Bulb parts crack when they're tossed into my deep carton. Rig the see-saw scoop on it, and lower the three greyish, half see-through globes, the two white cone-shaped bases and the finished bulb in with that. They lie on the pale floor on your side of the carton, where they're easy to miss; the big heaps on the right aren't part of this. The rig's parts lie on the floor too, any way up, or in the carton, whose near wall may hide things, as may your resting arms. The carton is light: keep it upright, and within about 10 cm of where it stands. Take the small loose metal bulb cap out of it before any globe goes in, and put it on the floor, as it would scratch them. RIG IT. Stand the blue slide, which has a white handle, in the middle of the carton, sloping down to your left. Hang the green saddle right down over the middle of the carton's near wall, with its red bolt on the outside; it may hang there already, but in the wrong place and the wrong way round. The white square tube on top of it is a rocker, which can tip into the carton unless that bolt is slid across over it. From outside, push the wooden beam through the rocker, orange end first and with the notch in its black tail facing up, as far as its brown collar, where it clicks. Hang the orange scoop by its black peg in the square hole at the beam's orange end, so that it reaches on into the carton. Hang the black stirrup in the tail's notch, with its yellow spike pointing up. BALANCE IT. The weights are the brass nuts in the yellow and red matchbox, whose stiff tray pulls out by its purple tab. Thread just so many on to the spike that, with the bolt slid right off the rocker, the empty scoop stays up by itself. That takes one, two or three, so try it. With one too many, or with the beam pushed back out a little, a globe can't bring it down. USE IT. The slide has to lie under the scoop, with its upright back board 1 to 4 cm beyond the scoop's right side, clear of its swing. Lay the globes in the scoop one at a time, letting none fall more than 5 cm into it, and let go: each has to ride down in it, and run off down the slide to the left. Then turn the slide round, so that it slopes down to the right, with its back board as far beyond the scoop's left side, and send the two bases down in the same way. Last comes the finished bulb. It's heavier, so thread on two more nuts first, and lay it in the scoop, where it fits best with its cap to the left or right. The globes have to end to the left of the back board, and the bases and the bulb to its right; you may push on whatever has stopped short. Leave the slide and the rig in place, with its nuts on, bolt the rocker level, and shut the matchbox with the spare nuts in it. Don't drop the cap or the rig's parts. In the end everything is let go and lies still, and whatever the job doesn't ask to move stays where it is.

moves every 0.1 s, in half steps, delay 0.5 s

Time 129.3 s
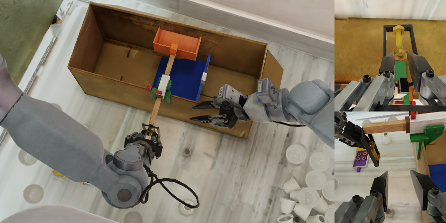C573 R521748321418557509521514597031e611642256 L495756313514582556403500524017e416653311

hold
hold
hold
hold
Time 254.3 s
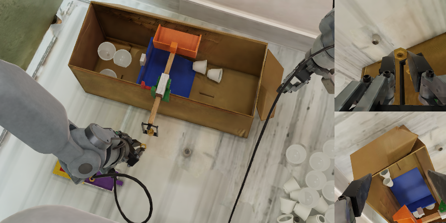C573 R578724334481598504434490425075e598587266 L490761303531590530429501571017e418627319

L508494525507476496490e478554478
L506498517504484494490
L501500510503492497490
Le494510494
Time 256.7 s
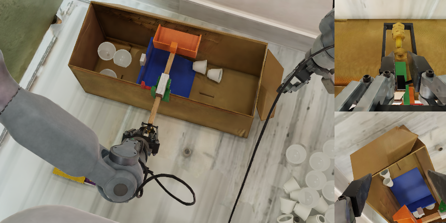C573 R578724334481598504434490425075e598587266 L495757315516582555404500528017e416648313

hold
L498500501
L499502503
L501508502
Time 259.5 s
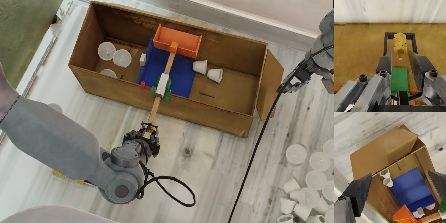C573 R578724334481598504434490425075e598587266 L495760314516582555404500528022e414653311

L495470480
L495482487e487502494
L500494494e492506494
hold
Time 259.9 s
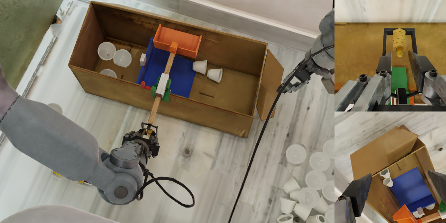C573 R578724334481598504434490425075e598587266 L494758313516582556404500528022e413653310

hold
hold
hold
hold
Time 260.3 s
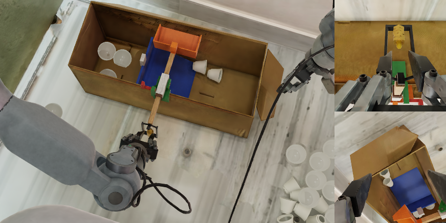C573 R578724334481598504434490425075e598587266 L494754311516582556404500528022e412652310

hold
hold
hold
hold
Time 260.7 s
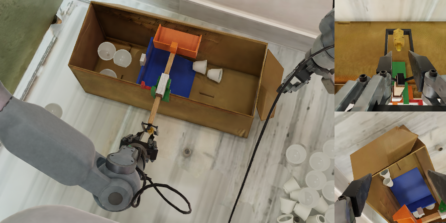C573 R578724334481598504434490425075e598587266 L493754311516582556404500528022e411652310

hold
hold
hold
hold
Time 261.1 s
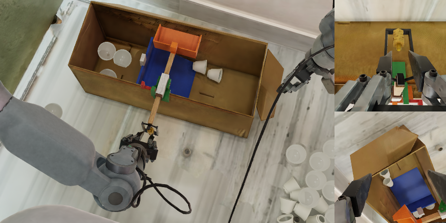C573 R578724334481598504434490425075e598587266 L494754311516582556404500528022e411652310

hold
hold
hold
hold
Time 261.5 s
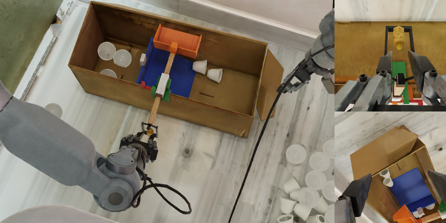C573 R578724334481598504434490425075e598587266 L494754310516582555404500528022e412652310

hold
hold
hold
hold
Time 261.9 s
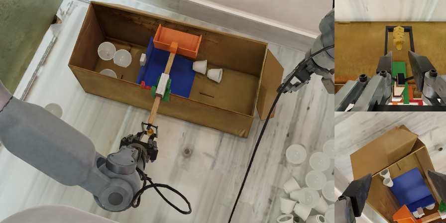C573 R578724334481598504434490425075e598587266 L494754310516582555404500528022e412652310

hold
hold
hold
hold
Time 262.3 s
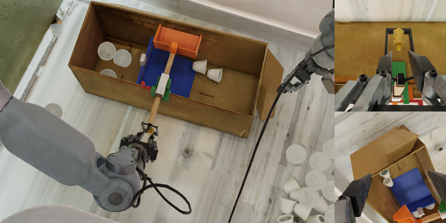C573 R578724334481598504434490425075e598587266 L494754310516582555404500528022e412652310

hold
hold
hold
hold
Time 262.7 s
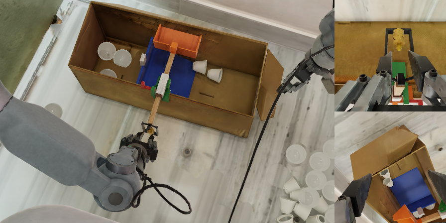C573 R578724334481598504434490425075e598587266 L494754310516582555404500528022e412652310

hold
hold
hold
hold
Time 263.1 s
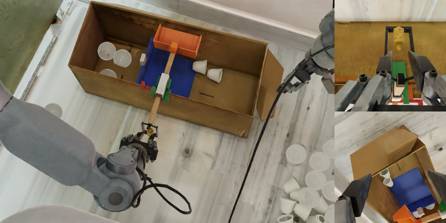C573 R578724334481598504434490425075e598587266 L494754310516582555404500528022e412652310

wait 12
L501500502500500500540
L501500502500500500540
L501498502500500500540
L501498502500500500533
L501500502500500500521
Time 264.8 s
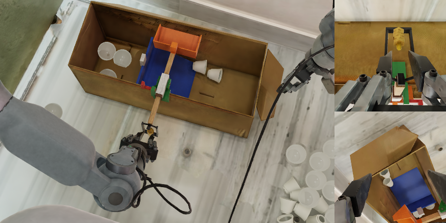C573 R578724334481598504434490425075e598587266 L494754310516582555404500528022e412652310

L501500502500500500510
hold
hold
hold
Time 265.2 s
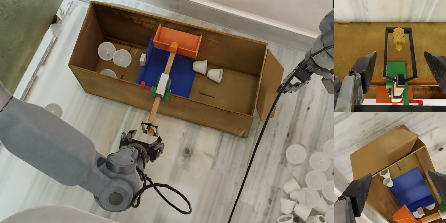C573 R578724334481598504434490425075e598587266 L494754310516582555404500528073e412652310

L497508499499504503500e503498503
L491534492498516511500e516492509
L474568486493530523500e534484520
L446598485489540536500e548476528
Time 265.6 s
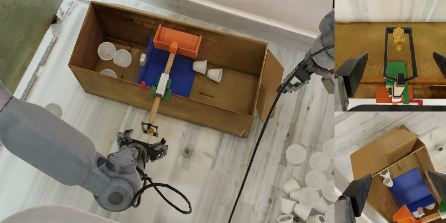C573 R578724334481598504434490425075e598587266 L494754310516582555404500528083e412652311

L412612496488546544500e560466532
L374614514486546551500e567458534
L336602540485542556500e571450533
L306576569487536560500e571446528
L294540596489526559500e569442523
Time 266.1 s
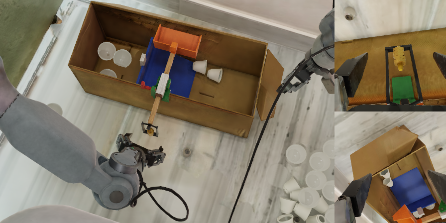C573 R578724334481598504434490425075e598587266 L489767307514587547412489547083e418649314

L304502612491516554500e563444518
L330476615497510546500e553450512
L369466600500504536500e541462507
L420472563501502521500e525478504
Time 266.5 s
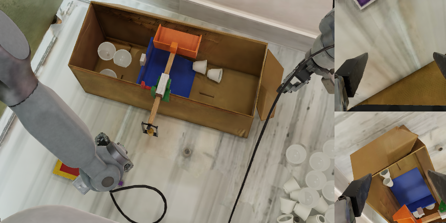C573 R578724334481598504434490425075e598587266 L459788310491594533440469574083e431640320

L470486529503502508500e509490501
L491496505
hold
hold
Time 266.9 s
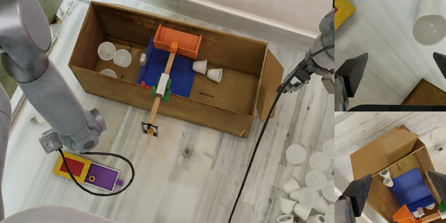C573 R578724334481598504434490425075e598587266 L424786329463588528458457580083e442631323

hold
hold
hold
L492514507498496501500
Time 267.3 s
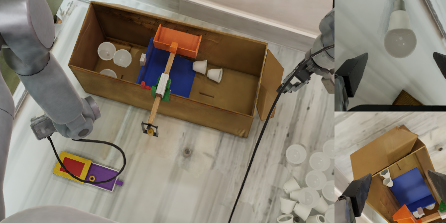C573 R578724334481598504434490425075e598587266 L421784333461587530460455580083e444630323

L486526515498492501500
L485534524500492500500
L483538523502494499500
L481540517
L480540515
L482536515e482534491
L484532514e482532491
L490520508
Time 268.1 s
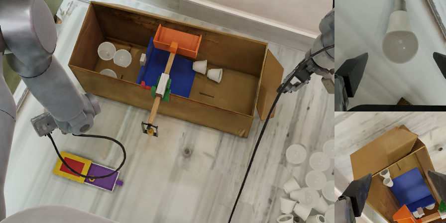C573 R578724334481598504434490425075e598587266 L418790336459587527457455578083e443634322

L498508505
hold
hold
hold
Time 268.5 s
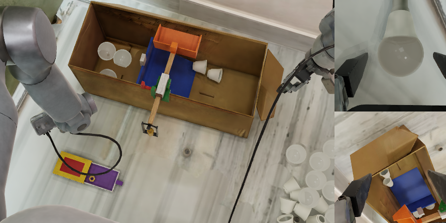C573 R578724334481598504434490425075e598587266 L414798339459587527457455578083e442640321

L500500500500500500461
L500500500500500500461
L500500500500500500471
L500500500500500500486
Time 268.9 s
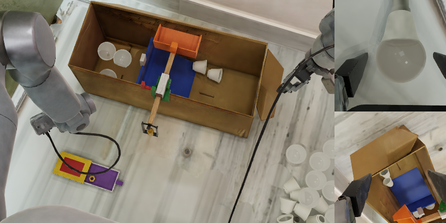C573 R578724334481598504434490425075e598587266 L414799339459587528456455578083e441642320

L500500500500500500486
L500500500500500500486
hold
hold
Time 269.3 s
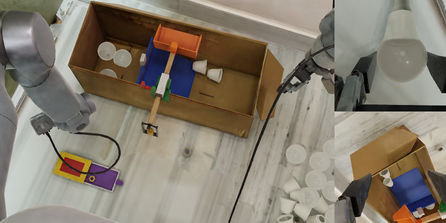C573 R578724334481598504434490425075e598587266 L414799339459587527456455578059e441642320

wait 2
R489506493496508501460 L500474500499496498490
R476512487492516503460 L500450500499494498490
R450532471486530507468 L510408505501472491490
R431546458480544509487 L520380504502452487490
R419554448474550511495e478524529 L544368517502446482490
R416554446475550513500e469520532 L562374519504446482490
R425558443474550509500 L574382523504446482490
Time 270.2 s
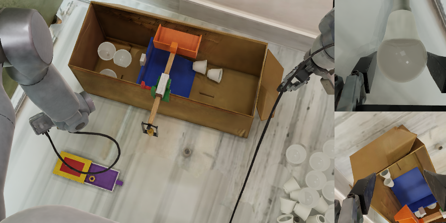C573 R576725333480598503430488430045e598589267 L414794339459587526454456577059e438635321

R428560438472552510500 L582388524504448482490
R418558441474552511500 L592396534504448482490
R415556445474550511500e481536524 L597402536504448482490
R417556444474550511500e482540521 L601410541507448483490
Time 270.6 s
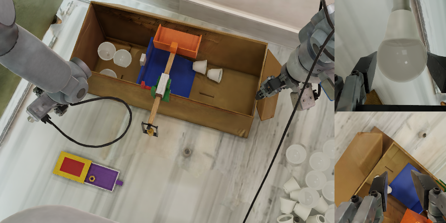C573 R560734325471596496411472463032e596594270 L420770339461591511424461553059e429614322

R425558443474550511500 L604416545505446484490
R423558442472552512500 L609426547505446484490
R417556444474552511500 L612432555507448483490
R415556445474552511500e517574494 L612442556505448484490
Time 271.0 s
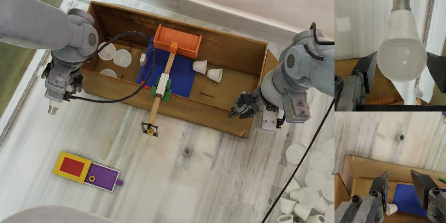C573 R543745315461592492408461507032e594601274 L438749342471596497406472517059e423599319

R416556440473552514500e521584488 L614448560503446484490
R415554445473554514500 L617462563505446484490
R413556445475552513500 L618474565505446484490
R413556445475552513500 L613490569503446484490
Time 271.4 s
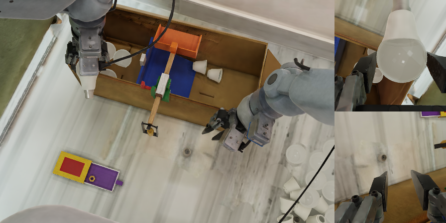C573 R528757306451587494423460549032e593612276 L460735350486599490404484477059e425594318

R413556445473552514500 L611500576503446484490
R414556447473552514500 L599524580503446484490
R414558452475554513500e497610461 L591542581502448482490
R417560455474554511500e491614455 L560558564502454487490
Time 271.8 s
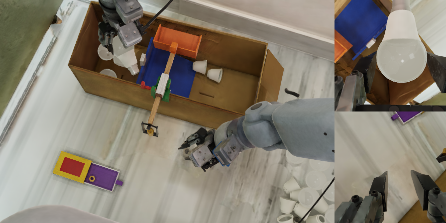C573 R511768296442581500452466581032e595628275 L484726362502599490420496440059e431596319

R415558457473554514500 L536564549501462489490
R426552470479544512500 L517550526499476492490
R440548480484536508500 L506536511501484496490
R462534494489524506500 L506514504501492497490
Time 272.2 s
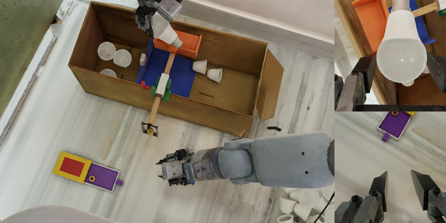C573 R494780287437577510491480598032e594647270 L506730377518598496450505414059e440607322

R477522495493514504500 L502504499
R492510503496508501500
R494502502
Re504506492
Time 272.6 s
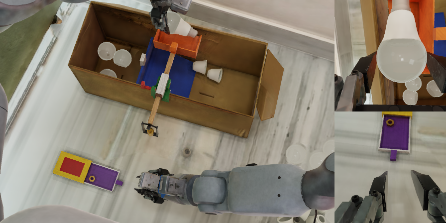C573 R480790281436575519525496597032e590665263 L510740384524597501468508406059e444618323

Re504506492
hold
hold
hold
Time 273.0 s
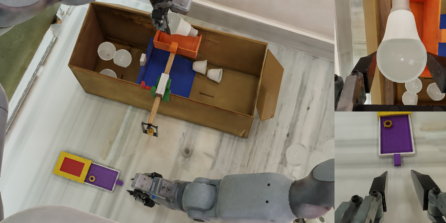C573 R477793281436574521531500595032e588671260 L510741384524597501469508405059e444619323

L501512497
L500526494
L498534488
L502532487499502503490
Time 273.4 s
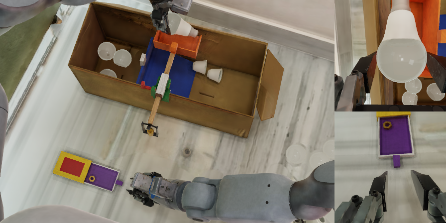C573 R477793281436574521531500595032e588671259 L510741384524597501469508405059e444620323

L504518492
L503508497
L496502501
hold
hold
